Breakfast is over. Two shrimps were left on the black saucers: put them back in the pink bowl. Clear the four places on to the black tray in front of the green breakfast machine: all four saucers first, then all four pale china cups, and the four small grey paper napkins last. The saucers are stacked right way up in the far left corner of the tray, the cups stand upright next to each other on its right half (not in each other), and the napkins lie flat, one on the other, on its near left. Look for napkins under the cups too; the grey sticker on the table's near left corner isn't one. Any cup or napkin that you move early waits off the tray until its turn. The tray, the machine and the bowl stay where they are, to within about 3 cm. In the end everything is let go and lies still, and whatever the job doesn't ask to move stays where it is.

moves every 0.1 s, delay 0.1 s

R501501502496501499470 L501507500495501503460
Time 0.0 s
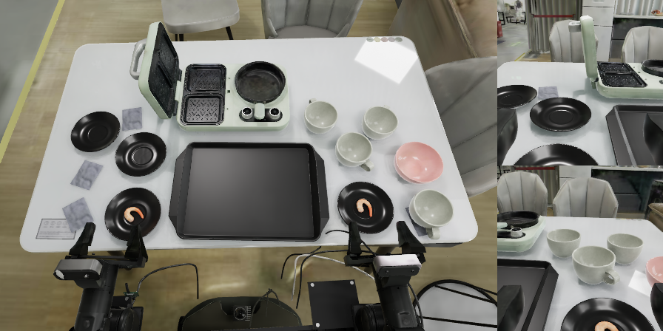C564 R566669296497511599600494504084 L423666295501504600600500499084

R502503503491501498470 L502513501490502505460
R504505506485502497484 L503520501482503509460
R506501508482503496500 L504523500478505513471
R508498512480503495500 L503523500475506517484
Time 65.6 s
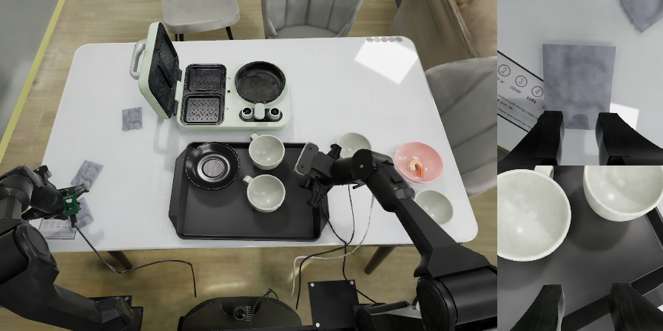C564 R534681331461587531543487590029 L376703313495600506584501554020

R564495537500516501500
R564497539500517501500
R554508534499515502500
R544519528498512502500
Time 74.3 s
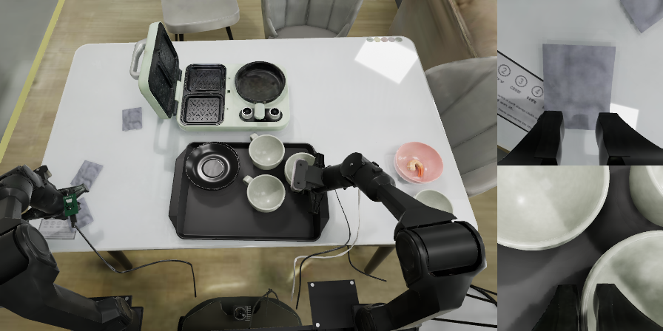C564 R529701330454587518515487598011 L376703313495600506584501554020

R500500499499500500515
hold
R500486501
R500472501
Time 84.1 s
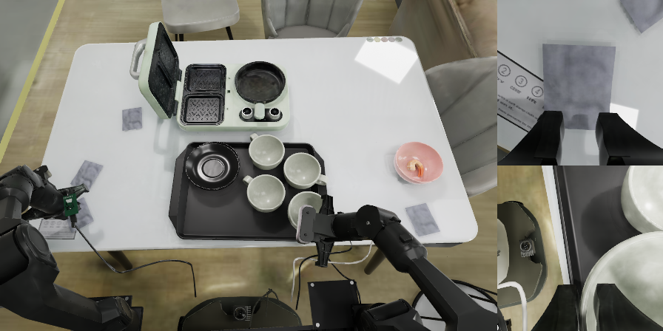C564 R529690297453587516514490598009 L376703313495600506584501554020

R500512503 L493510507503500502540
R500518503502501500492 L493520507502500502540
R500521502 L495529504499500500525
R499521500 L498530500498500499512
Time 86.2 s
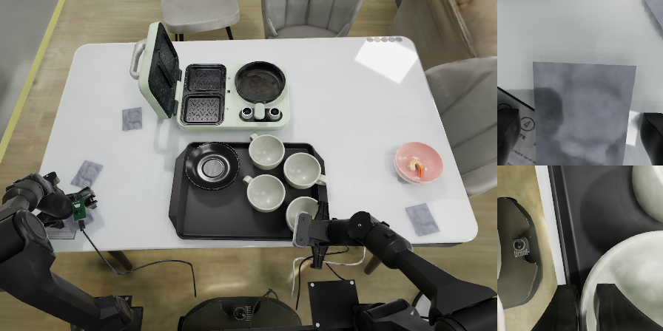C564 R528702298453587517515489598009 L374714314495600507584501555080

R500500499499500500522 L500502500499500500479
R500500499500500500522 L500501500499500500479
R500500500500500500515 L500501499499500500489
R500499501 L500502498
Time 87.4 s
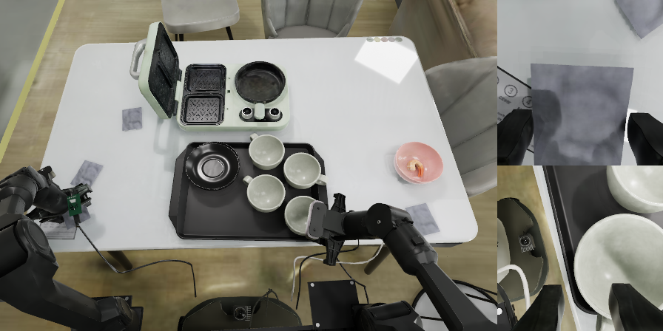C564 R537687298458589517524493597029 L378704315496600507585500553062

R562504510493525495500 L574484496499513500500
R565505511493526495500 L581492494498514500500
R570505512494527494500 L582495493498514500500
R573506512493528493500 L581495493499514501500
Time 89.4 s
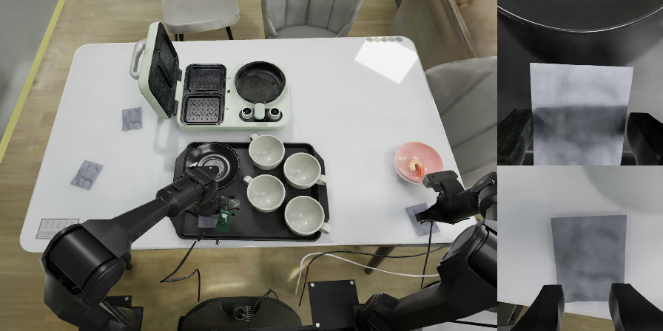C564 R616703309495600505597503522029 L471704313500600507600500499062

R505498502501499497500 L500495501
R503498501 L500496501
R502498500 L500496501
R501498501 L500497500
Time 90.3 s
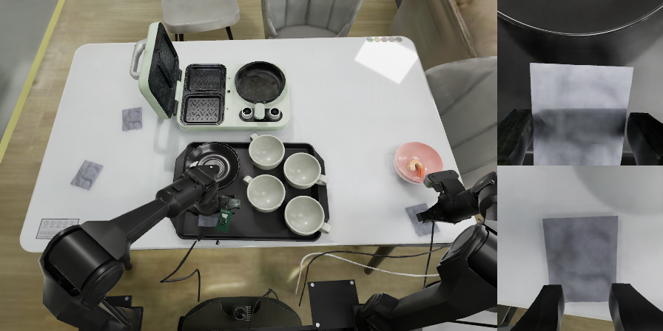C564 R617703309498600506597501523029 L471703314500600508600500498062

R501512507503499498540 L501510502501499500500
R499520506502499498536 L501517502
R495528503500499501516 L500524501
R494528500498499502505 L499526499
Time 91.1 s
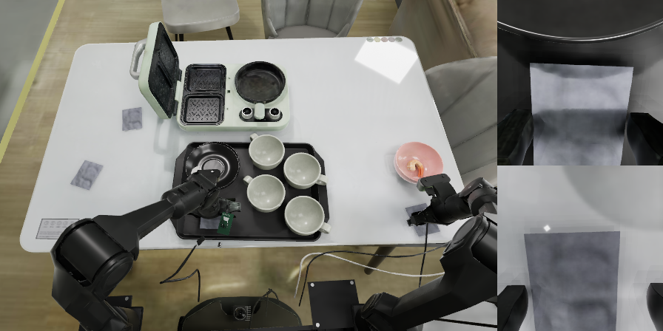C564 R618711311500600508597498524079 L471711314500600509600500500062

R495509499 L499509498
R495506499 L499507498
R495505499 L498506498
R494505499 L498506498
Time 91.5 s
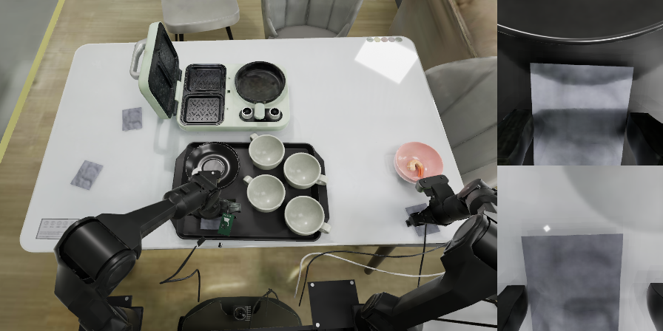C564 R618713311500600508597498524079 L471712314499600509600501500062

R494505499 L498505498
R495505499 L499503499
R496504499 L499503499
R497504499 L499503499
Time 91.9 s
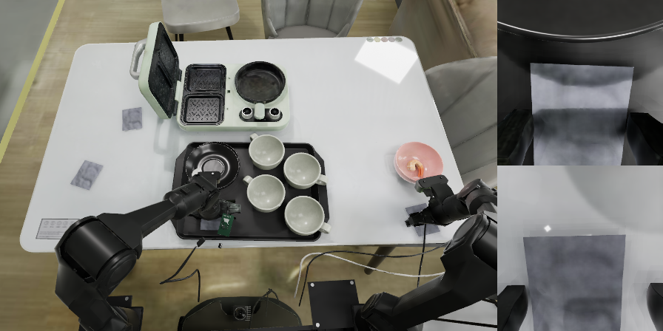C564 R618713311500600508597498524079 L471713314499600509600501499062

R497504498 L499502499
R497502498499501501478 L499502499499500500518
R497501498499501501478 L499502499499500500518
R499501499499501500490 L499489499499500500509
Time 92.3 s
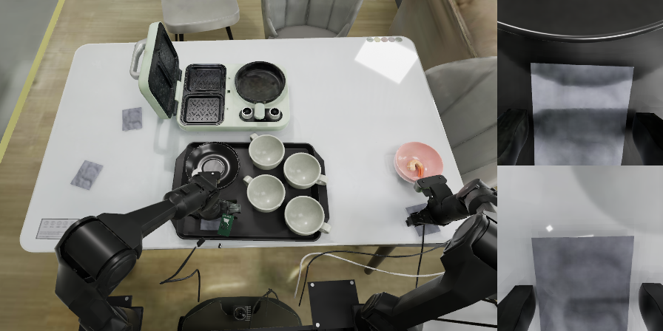C564 R616713311499600508597499525064 L471713314499600509600501499073

R502499499 L499476499
R502499499 L492463501
L486452505501501500500
R501486499 L467458513501503499500
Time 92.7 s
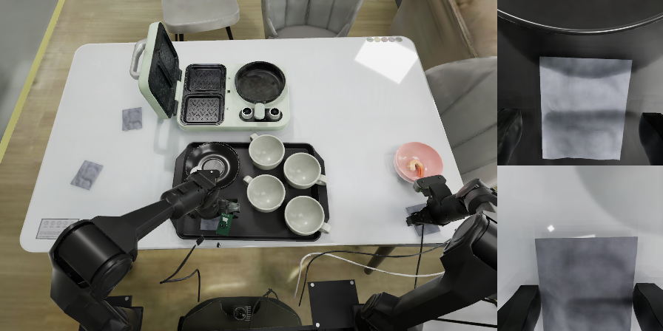C564 R616713311498600508597500524060 L470708314499600508600502499078

R501472498 L449469518501504499500
R494457499 L435480522501506499500
R486446499501500499500 L429488521501507500500
R465452499501501500500 L428491520501508500500
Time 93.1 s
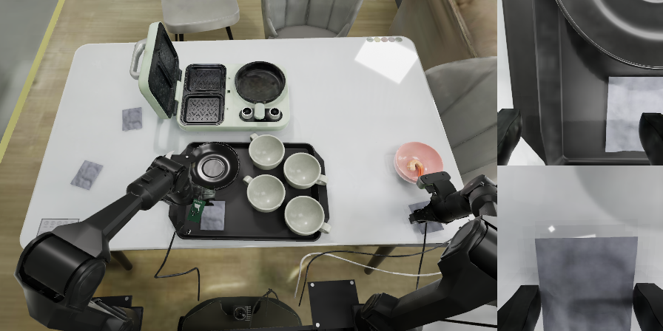C564 R615706311498600508597500523060 L453699320499599510600501495078

R447461500502501501500 L428491521502508499500
R433471499502503501500 L429488522503508498500
R426478498502504501500 L429486523503508498500
R426481498502504501500 L430484525504509498500
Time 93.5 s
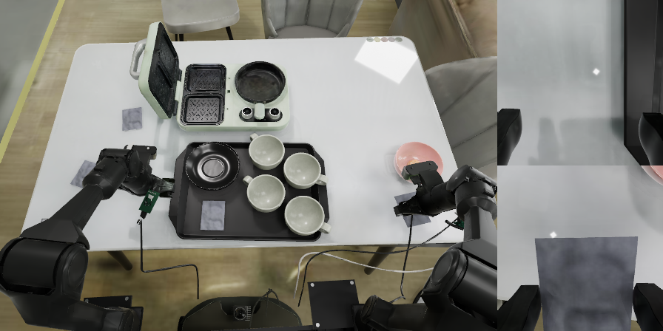C564 R597693312498599512597499523060 L427698326500599511599501487078

R428483499502504501500 L430485524503509499500
R433485499502504501500 L430486524502509499500
R436486499502505500500 L430486524502508499500
R439488500502505500500 L430485525504508499500
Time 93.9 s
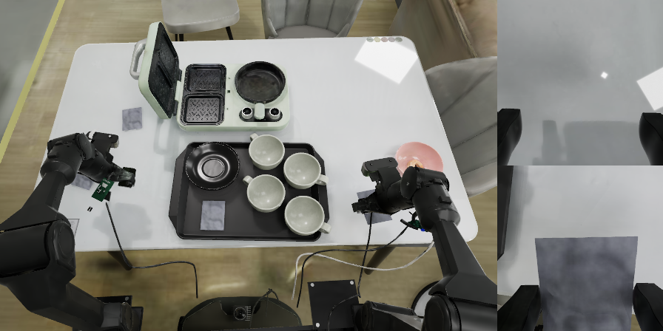C564 R571688312496599515598500521060 L403696334501599513598502478078

R441490501502505500500 L430484525505508499500
R440488503503505500500 L440496524504507499500
R439485505505504500500 L450508521503506499500
R435486506506505500500 L471516514501504498500
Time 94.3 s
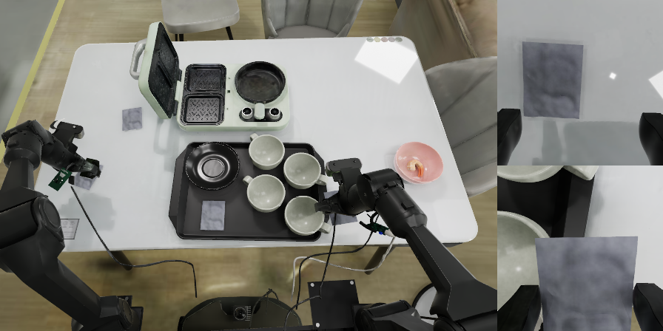C564 R552685311496599516598501518060 L381696340502599514596502472078

R432488507506505500500 L486516508501502497500
R429490507506505500500 L496503506502501497500
R427491508506505501500 L498491507504500498500
R427493509506505501500 L498484508505499500500
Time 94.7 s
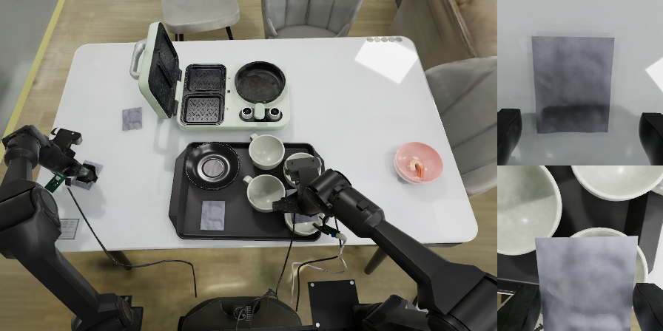C564 R525682311495598521599502515060 L374707341506599509595497468078

R427494509506505501500 L499482507506499500500
R428494509506505500500 L499483507505499500500
R429494509506505500500 L499483507505499500500
R429495510507504501500 L499484505505499500500
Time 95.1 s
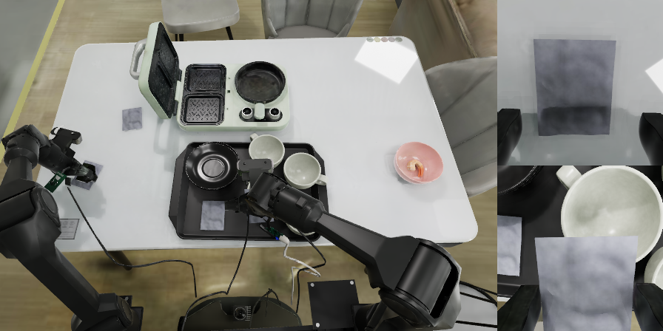C564 R499682311495597524599503511060 L374706342506599510595498468078

R429495512508504503500 L499487504504500500500
R441512512507503501500 L500493502
R452527512506502500500 L500498500
R474533511505502498500
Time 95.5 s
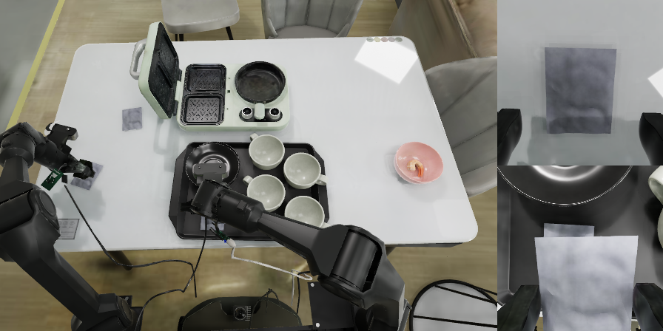C564 R475689311495597526600503508060 L374703343505599514595499468078

R488530510504501498500
R494509511505501500500
R497492512506500502500
R498483511507500502500
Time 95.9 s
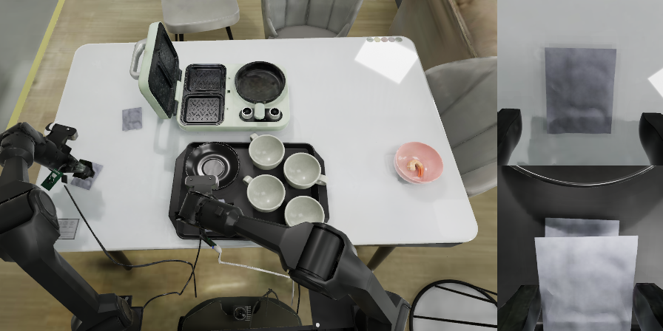C564 R472704311501597523600498506060 L374703343505599514595499468078

R498480511507499503500
R498480511507499503500
R498480511506499503500
R498482509505500502500
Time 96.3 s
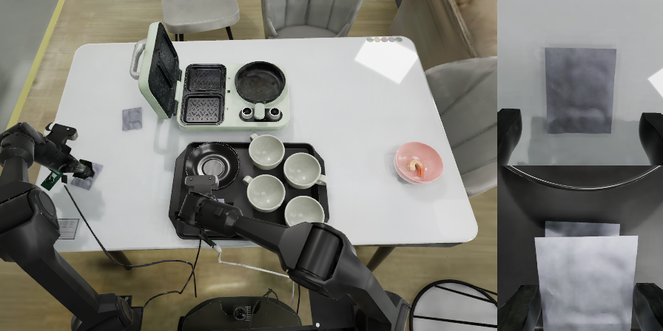C564 R471703311501597525600498506060 L374703343505599514595499468078

R498485506504500502500
R499490504
R500495501
hold
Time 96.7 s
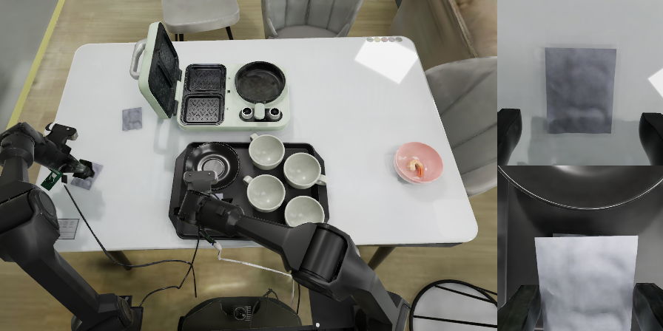C564 R471700313499596529600500507060 L374703343505599514595499468078

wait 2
R500506500 L501505504501499500500
R500512500 L501510509502498501500
R500518500499500501500 L502520509501498500500
R500524500 L503530509499498499500
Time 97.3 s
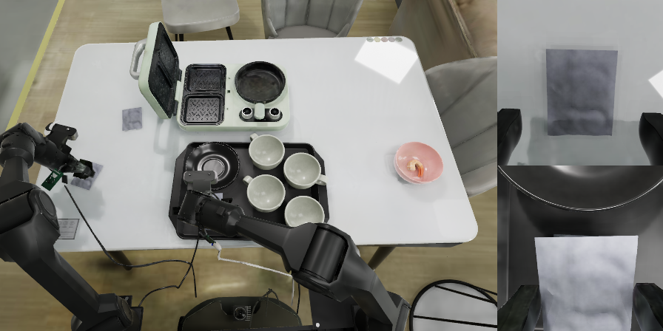C564 R471700313498596529600500506060 L373703344505599515595500469078

R500525500 L504531505
R501525500 L505527503
R501522500 L504520503
R501520500 L504516503499500500500
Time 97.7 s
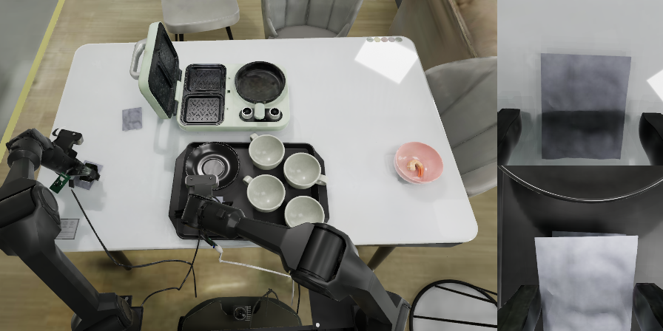C564 R470704313497596529600501507060 L373711345506599514595498470078

R501516500 L503511503
R502513501 L504508503
R502510501 L503505503
R502510500 L503504503
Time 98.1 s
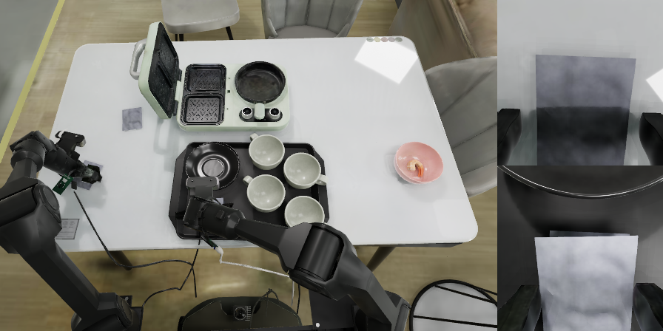C564 R470707313497596529600501507060 L374714345506599513595498470078

R501509500 L503504503
R502509500 L503504503
R502508500 L502503502
R501505501 L501503501
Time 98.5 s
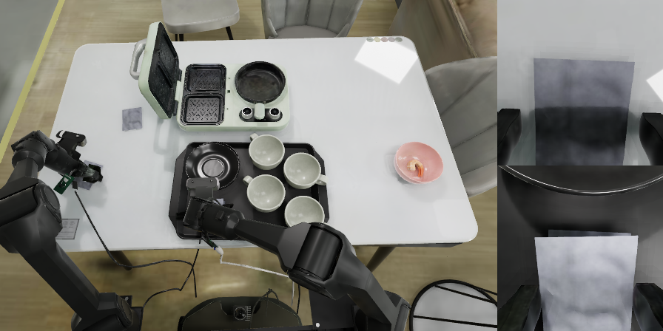C564 R471708313497596529600501507060 L374714345506599513595498470078

R501502501 L501503501
L501503500
L501502500
L500502500
L500502500
L500502499
L500502499
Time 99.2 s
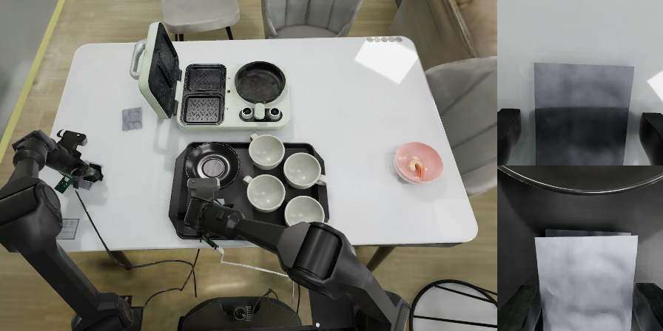C564 R471709313497596529600501507060 L374714346506599514595499470078

L500502499
R500500500500500499518 L500501499500500500480
R500500500500500499518 L500501499500500500480
R500487499500500499509 L501501498499500499491
R500471500 L501501497
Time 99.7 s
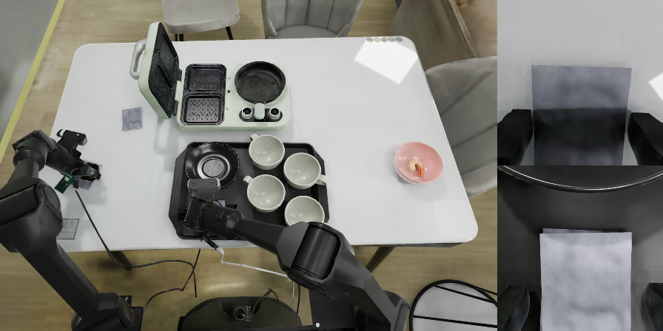C564 R471710313498596528600500507077 L374714346505599514595499470063

R504454499 L501501497
R509441497 L501501498
R524446495 L501487498500500499506
R539456493500499501500 L501473498
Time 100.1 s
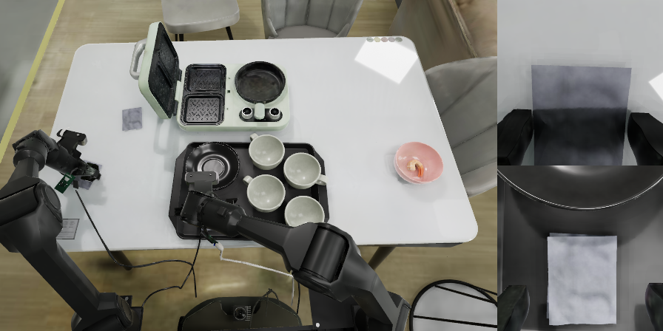C564 R472698313498596529600500507077 L374714346505599514595499470062

R553472492 L508459495500499499500
R559484492500498499500 L515446495
R562490492 L533450490502496501500
R564491492502498501500 L551461485502495502500
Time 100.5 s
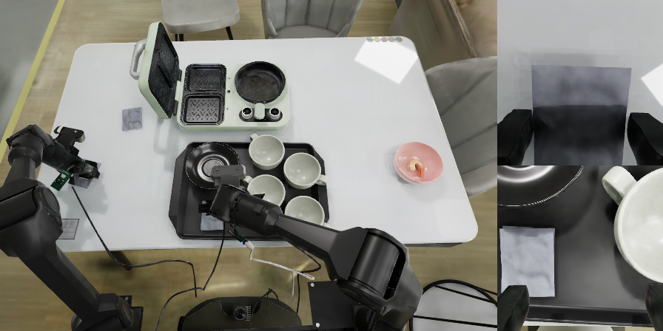C564 R491688312499596529600499507077 L378706344507599512596497471062

R568492492502498501500 L566476478501494501500
R570492493502497501500 L571485476502494501500
R572493493502497500500 L571488477503493502500
R571494492501497500500 L571489478503492502500
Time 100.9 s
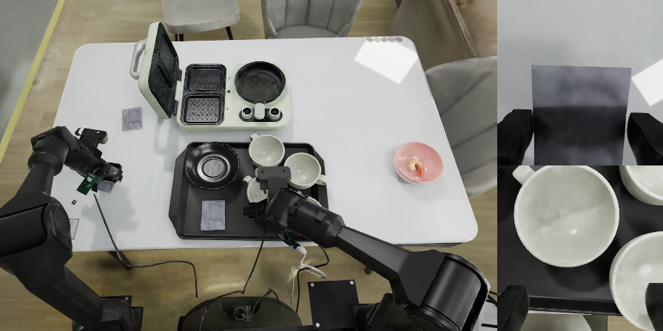C564 R516684309498595532600499508077 L401699336507599511597496476062

R569496492500497500500 L571490478503492502500
R567497492500496500500 L570491478503492501500
R556499494500496500500 L570492478503492501500
R546500495499496500500 L570493478503491501500
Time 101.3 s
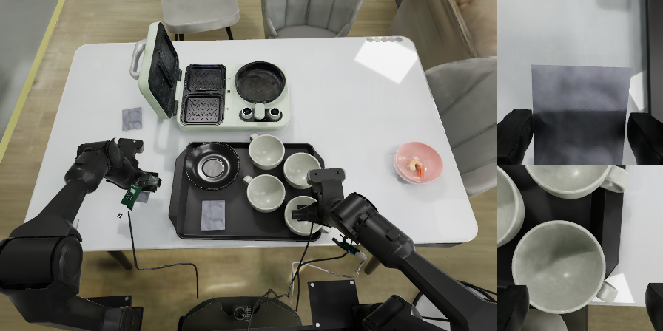C564 R542680307498594534600499509077 L426696328504599512599498483062

R531501498499497500500 L571493478502491501500
R522503499498497501500 L571493478502491501500
R509505500497498501500 L570492480503492500500
R501507500497499502500 L569491481504492500500
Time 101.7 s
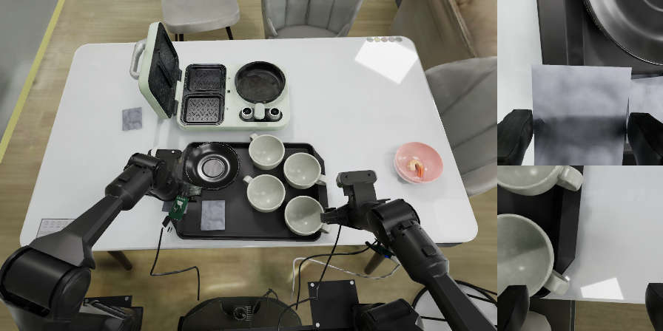C564 R555678306497593537599498512077 L452694320503599513600498492062

R496507501496499502500 L555503488505494499500
R495507501496500502500 L542519494504495499500
R494507502496500502500 L521532499501497501500
R493507502497500502500 L507538502500499503500
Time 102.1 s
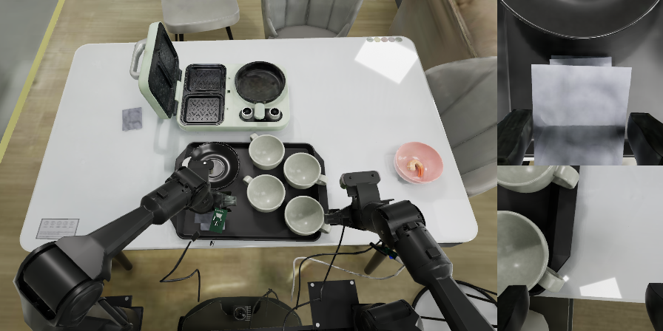C564 R556678305497593536599498512077 L471696314504599516600497499062

R494506502497500501500 L499534502500500503500
R496505503 L497528503501501503500
R497502503 L497521504
R498500503 L498516504
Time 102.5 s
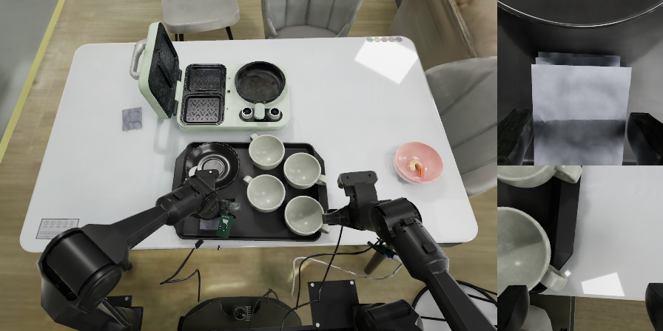C564 R555679305497594533599499512077 L471706313501599514600499501062

R498499502 L498510503
R499499502 L499505503
L499502504
L498501504
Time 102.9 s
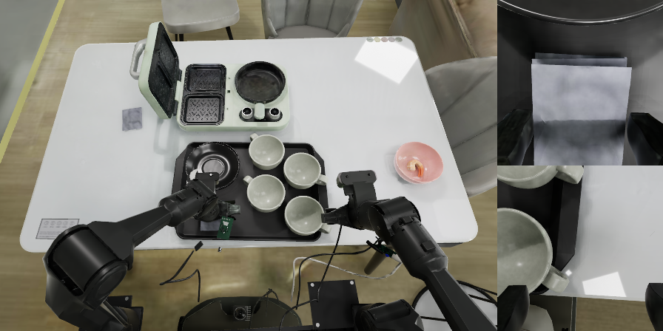C564 R554679306496594533599500512077 L471710313501599514600499501062

L498501504
L498501504
L499501503
L499501502
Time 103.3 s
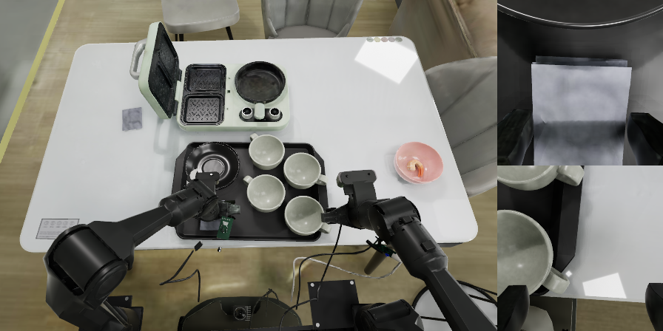C564 R554679306496594534599500512077 L471710313500599515600500500062

hold
hold
hold
hold
L500500500499500500517
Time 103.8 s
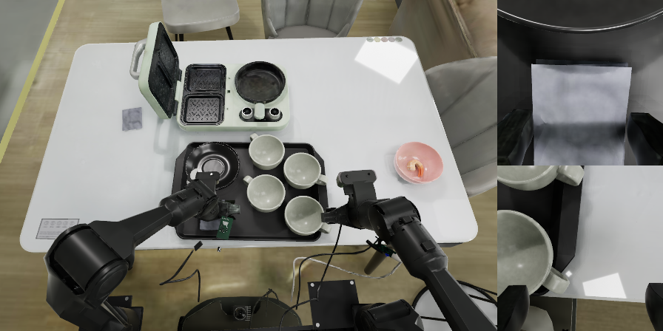C564 R554679306496594534599500512077 L471710314500599516600500499062

L500500500499500500517
L500487500499500500509
L499473500
L493461503500499500500
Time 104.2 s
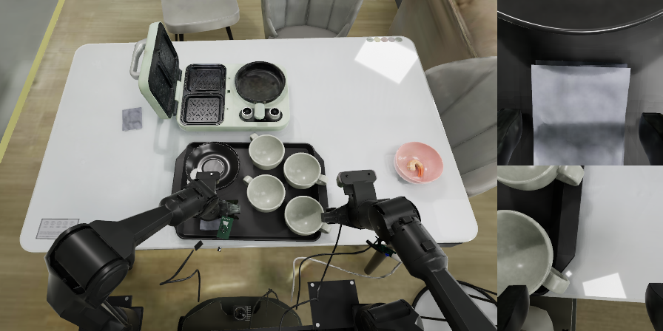C564 R554679306496594534599500512077 L471710314500599516600500499078

L487455505
L468464514503498500500
L452475521504498500500
L439487528505497501500
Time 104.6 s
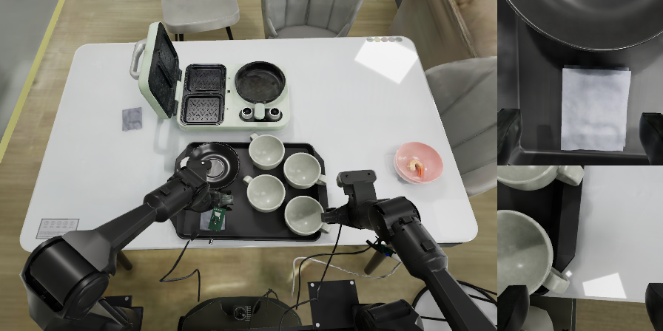C564 R554679306496594534599500512077 L465697317499598518600500501078

L433494530505497501500
L432496533507498500500
L433496535509498499500
L435492538511498499500
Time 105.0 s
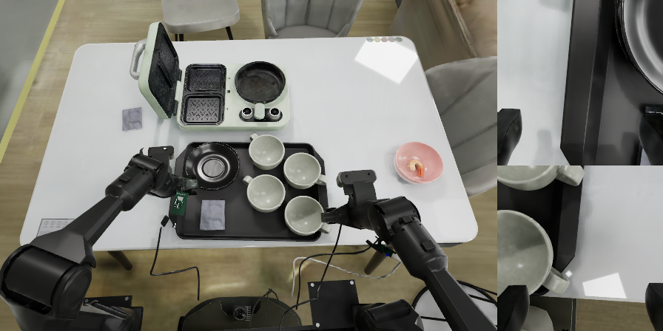C564 R554679306496594534599500512077 L445696325497598521600502505078

L435490540512498499500
L437488545512498500500
L439487550512498501500
L445485557512497501500
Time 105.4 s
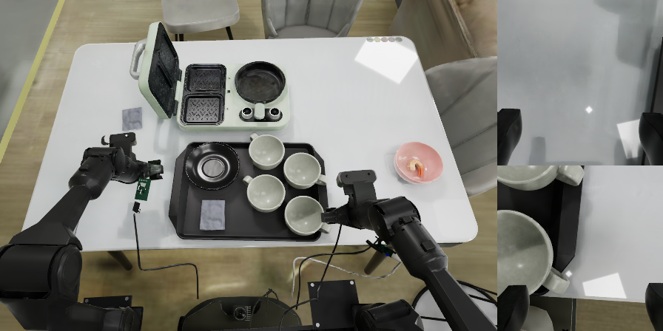C564 R554679306496594534599500512077 L419694338496595531600501509078

L450484562512497501500
L461485566511497500500
L469486567510497500500
L480487564509498499500
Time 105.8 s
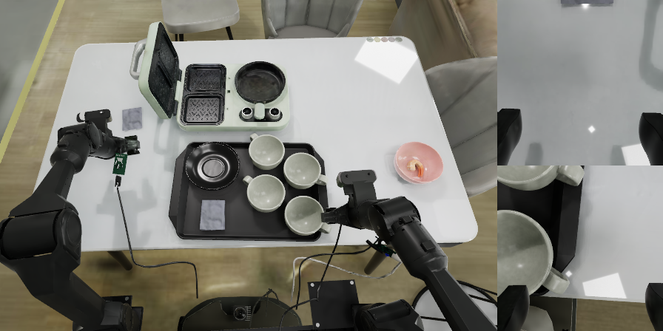C564 R554679306496594534599500512077 L403693357493592538599502513078

L488487560508498499500
L495485556508498499500
L500481553508497499500
L503480549509497500500
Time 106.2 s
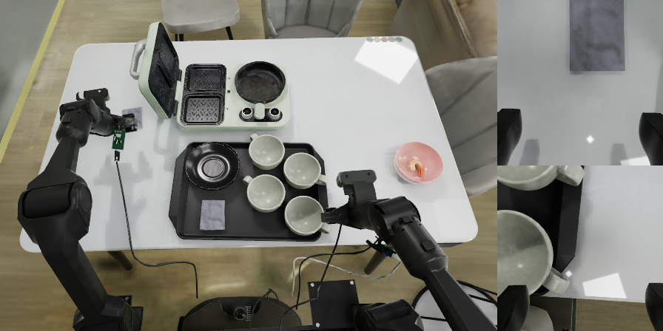C564 R554679306496594534599500512077 L398696375493591541599501515078

L505478547509498500500
L506484543510499500500
L506489540510499500500
L504499529507499500500
